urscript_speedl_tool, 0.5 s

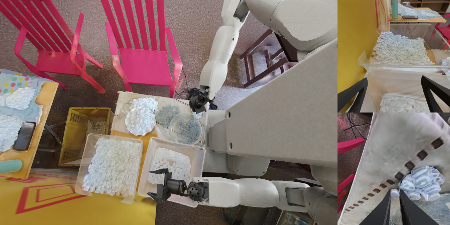R 158 861 240, -15 99 -6, 39 0 -92, 14. L -83 694 -159, -93 36 6, 6 -1 100, 89. Camera 875, 0 97 25, 100 0 0

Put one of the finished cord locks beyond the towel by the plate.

speedl(in_tool([-0.003, 0.004, -0.036, -0.01, 0.02, 0.00]), a=5) # right
rq_move(255) # right
speedl(in_tool([0.000, 0.000, 0.000, 0.00, 0.00, 0.00]), a=5) # left
rq_move(2) # left
